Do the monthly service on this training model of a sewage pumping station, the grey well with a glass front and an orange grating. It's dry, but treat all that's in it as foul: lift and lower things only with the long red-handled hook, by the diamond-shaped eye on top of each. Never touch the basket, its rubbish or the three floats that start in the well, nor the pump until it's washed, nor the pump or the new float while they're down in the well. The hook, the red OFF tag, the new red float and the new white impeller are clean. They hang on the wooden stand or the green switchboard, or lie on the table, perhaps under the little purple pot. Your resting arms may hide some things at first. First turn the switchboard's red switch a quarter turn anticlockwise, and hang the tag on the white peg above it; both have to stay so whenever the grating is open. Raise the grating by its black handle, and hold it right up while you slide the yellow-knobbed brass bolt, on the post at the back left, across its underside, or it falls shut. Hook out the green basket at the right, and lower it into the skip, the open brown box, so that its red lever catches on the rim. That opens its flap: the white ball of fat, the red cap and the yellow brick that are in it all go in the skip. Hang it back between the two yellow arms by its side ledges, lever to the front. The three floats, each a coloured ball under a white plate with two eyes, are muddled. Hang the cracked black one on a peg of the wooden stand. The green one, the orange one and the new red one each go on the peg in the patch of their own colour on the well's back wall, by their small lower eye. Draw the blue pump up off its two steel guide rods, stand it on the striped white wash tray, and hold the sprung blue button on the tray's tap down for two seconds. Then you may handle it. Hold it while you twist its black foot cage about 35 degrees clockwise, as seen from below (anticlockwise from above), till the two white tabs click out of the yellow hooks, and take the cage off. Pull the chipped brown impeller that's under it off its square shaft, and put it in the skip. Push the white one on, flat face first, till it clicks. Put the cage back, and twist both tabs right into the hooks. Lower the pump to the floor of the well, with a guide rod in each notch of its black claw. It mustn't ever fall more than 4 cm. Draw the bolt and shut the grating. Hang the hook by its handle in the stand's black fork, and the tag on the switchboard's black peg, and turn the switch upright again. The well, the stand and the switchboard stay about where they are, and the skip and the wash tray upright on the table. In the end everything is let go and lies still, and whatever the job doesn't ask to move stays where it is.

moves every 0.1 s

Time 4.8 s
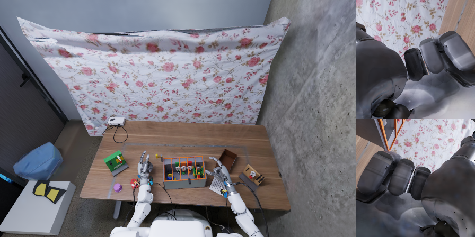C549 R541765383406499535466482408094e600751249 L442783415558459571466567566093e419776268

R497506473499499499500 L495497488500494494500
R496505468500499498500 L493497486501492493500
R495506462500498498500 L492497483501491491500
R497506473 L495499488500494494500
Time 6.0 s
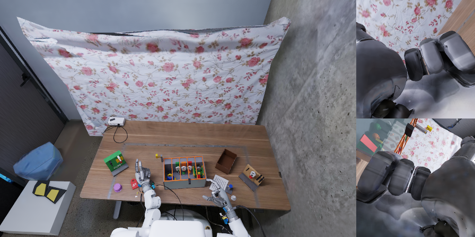C549 R534771348404503529471487405094e597742229 L430781402520447583467576556093e435777259

R494511475 L490501493500493495500
R491512469500498500500 L486503492500491494500
R490515464 L483502491500490492500
R494512475 L488502494500493495500
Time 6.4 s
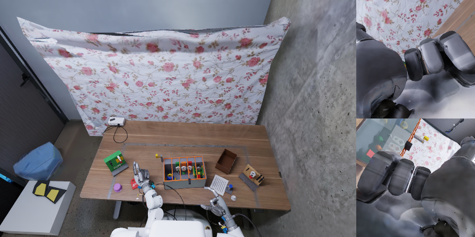C549 R531775338404503527473488405094e594741224 L425782399507447584467578552093e439777258

R490514478499498500500 L486501495501493495500
R486518476 L481503495501491494500
R482522473500497500500 L478506495500490492500
R488515482 L485504497500493495500
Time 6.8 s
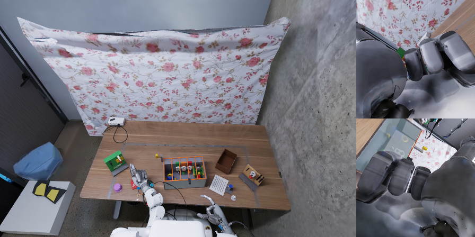C549 R525782328403503524476488404094e589743221 L418784397492446584468581549093e443777260

R496506494e496504499 L494501499500497498500e498501505
R489511502500499501500 L488504499500495497500
R489510503e494512506 L491503500500496497500e496502508
R482515505500497501500 L485504500500493496500
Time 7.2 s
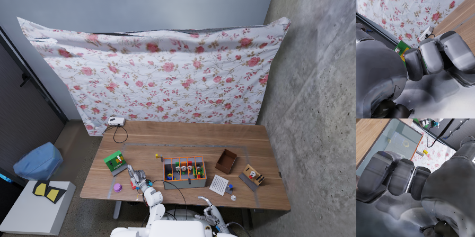C549 R521786328403503522477487403094e587746223 L413785396485447584468583546093e444778263

R478519507500497501500 L482505499500492495500
R484514505e489516508 L487504500500494496500e503501510
R492506503 L493502500500497498500
R492506509 L490504501500496497500
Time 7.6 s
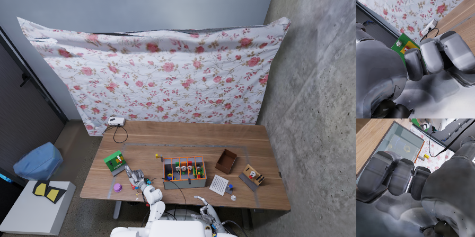C549 R516790330402502521479487403094e584752226 L408786396476448582468584544093e445778266

R489508513500499500500 L486506501500495496500
R489507514 L485505501501494497500
R491506512501498500500 L488504501500495497500
R492505510 L491504501500497497500
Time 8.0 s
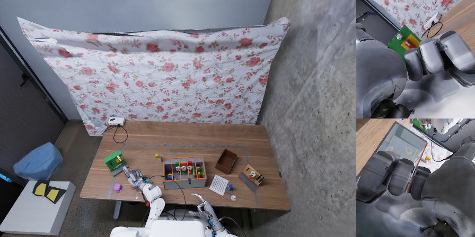C549 R513793335402502519481488403094e582756230 L403788396468450580469586542093e446778269

R494504509 L493502501500497498500
R495503507 L493501500
R495504506 L494501501500498499500
R495504506499499501500 L494503500500497498500e506499505
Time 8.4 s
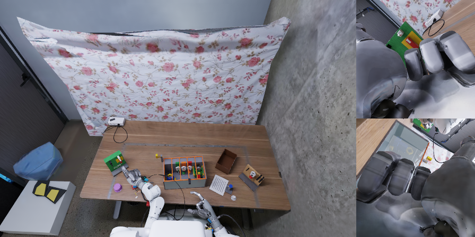C549 R511794338402502518481488403094e581758232 L401789396465450579470586540093e447778271

R494504505 L494502501500497498500
R496502504 L496501501
R498501502 L497500501
hold
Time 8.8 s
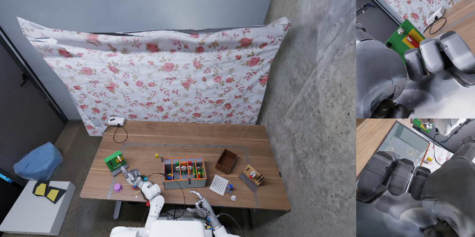C549 R510795339402501518482487402094e581759233 L400789397463451579470587540093e448778273

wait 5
L491506509
L482510517
L478507520
L480504520
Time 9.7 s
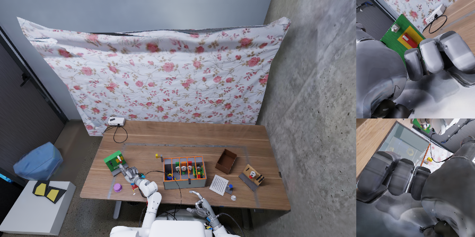C549 R510795339402501518482487402094e581759234 L394793403462451579471587540093e446778278

L487502517
L492501515
L500501511
L505502509
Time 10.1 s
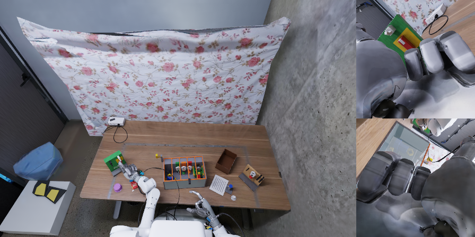C549 R510795339402501518482487402094e581759233 L392794408462451579470587540093e445778284

L508502507
L510501508
L512499509
L512496509
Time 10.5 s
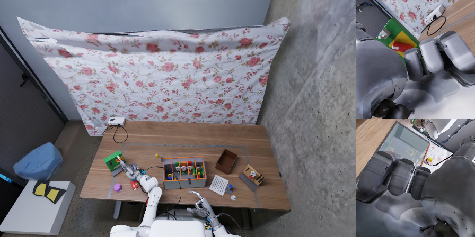C549 R510795339402501518482487402094e581759233 L395795410462451579470587539093e446777287

L510493507e498499508
L509490507e497499507
L506491505
L504493503
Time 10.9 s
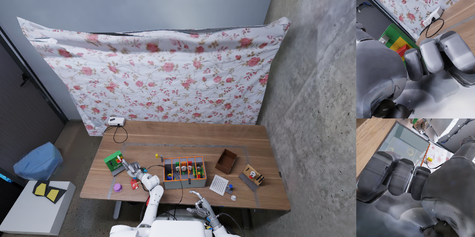C549 R510795339402501518482487402094e581759233 L397793412462452579470587539093e446777289

L502499501
L502502501
L502505501
L501504501
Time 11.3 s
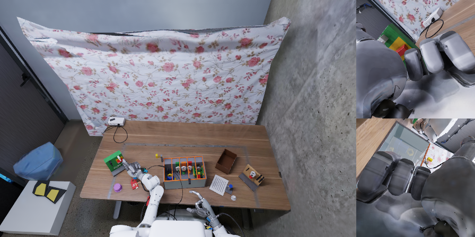C549 R510795339402501518482487402094e581759233 L397794412463451579470587540093e446777289

hold
hold
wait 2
L500497500
L500494500
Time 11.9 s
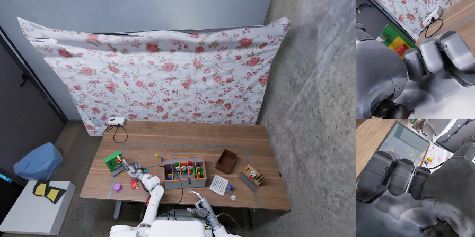C549 R510795339402501518482487402094e581759234 L397794412462451579470587540093e446777289

L500490500
L500490500
L500493500
L500494500
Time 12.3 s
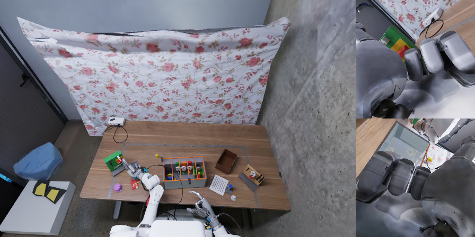C549 R510795339402501518482487402094e581759234 L397793412462452579471587539093e446777289

L500498500
L500501500
hold
L500503500
